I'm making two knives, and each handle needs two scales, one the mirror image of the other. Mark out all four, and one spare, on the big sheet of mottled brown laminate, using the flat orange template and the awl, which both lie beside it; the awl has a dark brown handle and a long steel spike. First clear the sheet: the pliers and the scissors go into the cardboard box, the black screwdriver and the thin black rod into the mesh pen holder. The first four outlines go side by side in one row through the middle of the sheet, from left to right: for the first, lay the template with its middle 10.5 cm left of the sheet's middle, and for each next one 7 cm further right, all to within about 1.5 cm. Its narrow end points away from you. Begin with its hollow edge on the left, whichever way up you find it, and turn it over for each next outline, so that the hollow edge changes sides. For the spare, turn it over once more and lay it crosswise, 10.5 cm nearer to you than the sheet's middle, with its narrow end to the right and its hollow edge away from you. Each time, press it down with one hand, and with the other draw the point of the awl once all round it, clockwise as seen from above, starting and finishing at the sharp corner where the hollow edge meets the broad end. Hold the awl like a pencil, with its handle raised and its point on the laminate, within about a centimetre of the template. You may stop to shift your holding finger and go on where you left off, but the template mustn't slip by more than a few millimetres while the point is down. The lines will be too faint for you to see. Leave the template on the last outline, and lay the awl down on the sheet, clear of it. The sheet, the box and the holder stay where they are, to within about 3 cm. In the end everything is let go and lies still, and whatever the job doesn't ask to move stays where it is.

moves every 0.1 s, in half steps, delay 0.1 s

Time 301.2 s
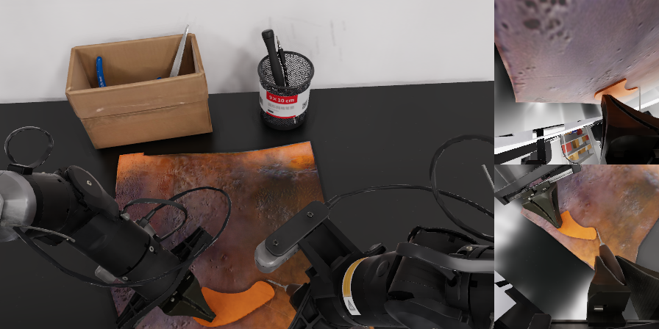C552 R515628300471591531575501566022 L487641300558579480566469569000

R524502485499508496490 L467562494499498520500
R525502481499508496490 L467564494499498520500
R525502479499510494490 L467564494499498520500
R523502479499510494490 L466562496501498520500
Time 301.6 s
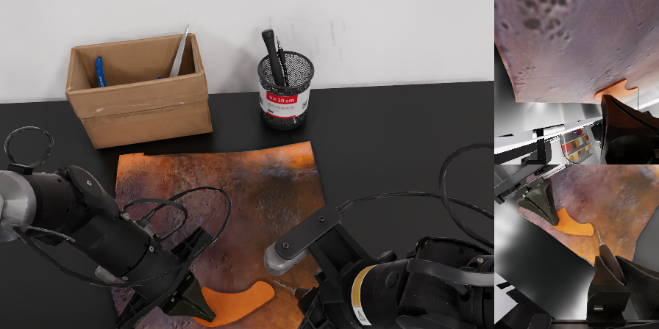C552 R518628298473591532578502562022 L487641300558579480566469569000

R521502479499510494490 L466562496501498520500
R519502476499510494490 L466564496499498520500
R519502478499508494490 L467564494499498520500
R513504479499508494490 L466564496499498520500
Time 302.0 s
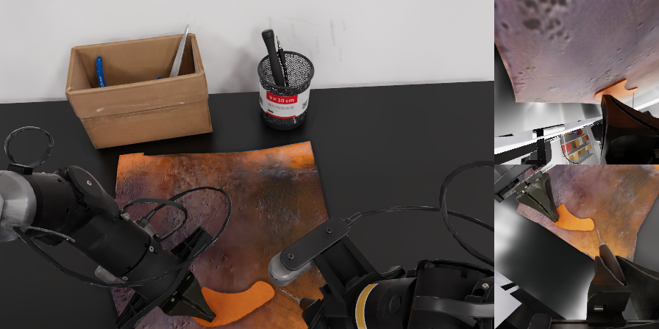C552 R519628295475591533582502558022 L487641300558579480566469569000

R507504481499508494490 L466562496499498520500
R504506482497508492490 L466562496499498520500
R502504484499508494490 L467562494499498520500
R498504486499508494490 L467562494499498520500
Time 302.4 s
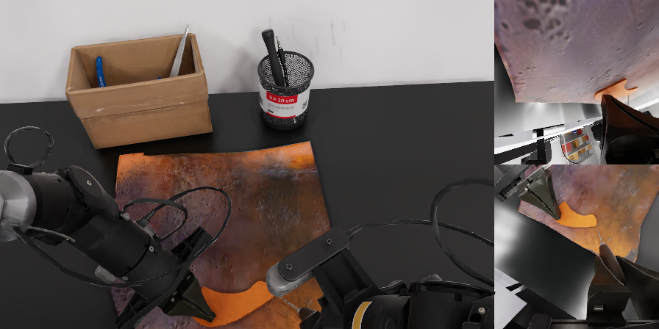C552 R518628292476591533584502555022 L487641300558579480566469569000

R494504485499508494490 L467562494499498520500
R497504492499506494490 L467562494499498520500
R497504494501506492490 L467564494499498520500
R493502493501506492490 L466564496501498520500
